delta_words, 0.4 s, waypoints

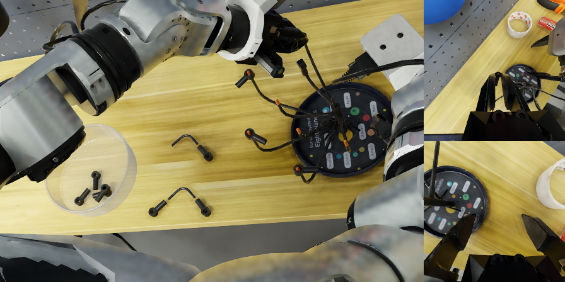R 4 681 351, -17 87 46, 89 -7 45, 82. L -110 599 414, 48 81 33, 59 -2 -81, 10. Camera 697, -30 85 43, 94 33 0

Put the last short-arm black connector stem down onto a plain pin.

R right 1 down 2 near 3 tipnear 1 cw 1 open 1 L left 1 down 6 away 1 tipaway 0 close 6
